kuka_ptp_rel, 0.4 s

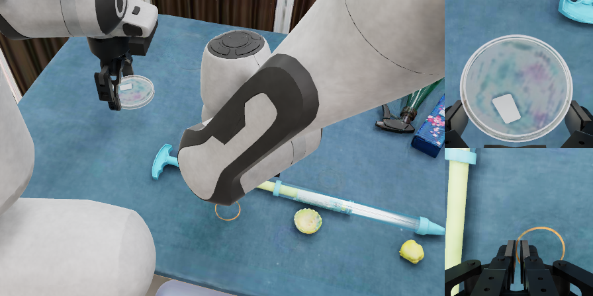R joints 43 17 9 -137 -5 155 90, 311 145 58, 0 1 -100, -98 -17 0, 5. L joints 17 4 3 -144 0 149 55, 437 411 112, 0 0 -100, -98 -19 0, 82. Camera -111 8 722, 60 21 -77, 33 -94 0

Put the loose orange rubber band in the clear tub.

R: PTP_REL {A1 -1.93, A2 3.19, A3 -0.42, A4 10.07, A5 0.21, A6 -6.95, A7 -2.96}
R: GRIP(0.2)
L: GRIP(41.6)
